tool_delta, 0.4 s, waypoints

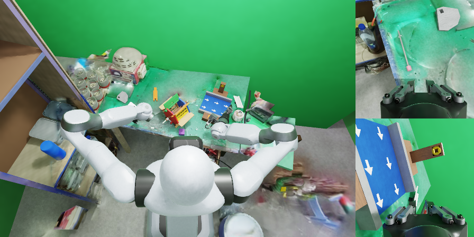R 373 1163 730, 43 37 83, 35 -91 22, 20. L -278 1188 644, -33 88 34, 54 -12 83, 23. Camera 1247, 1 88 48, 100 -1 0

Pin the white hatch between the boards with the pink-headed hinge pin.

R483493556499451518499 L510483520528519480499
